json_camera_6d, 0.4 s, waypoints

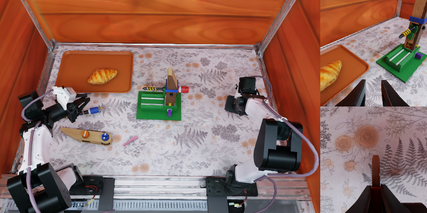R 336 0 1029, 7 6 100, 96 25 -8, 13. L -283 -31 856, 71 -44 54, 67 67 -33, 16. Camera 957, 3 -48 -88
{"right": {"position": [0.336, 0.000, 1.029], "rotation": [0.255, -0.966, 0.040, 0.964, 0.251, -0.085], "gripper": 0.013}, "left": {"position": [-0.283, -0.031, 0.856], "rotation": [0.214, -0.601, -0.770, 0.667, 0.666, -0.334], "gripper": 0.016}}

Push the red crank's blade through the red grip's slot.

{"right": {"position": [0.209, 0.021, 1.014], "rotation": [0.331, -0.944, 0.023, 0.936, 0.325, -0.136], "gripper": 0.000}, "left": {"position": [-0.283, -0.031, 0.856], "rotation": [0.214, -0.601, -0.770, 0.667, 0.666, -0.334], "gripper": 0.016}}
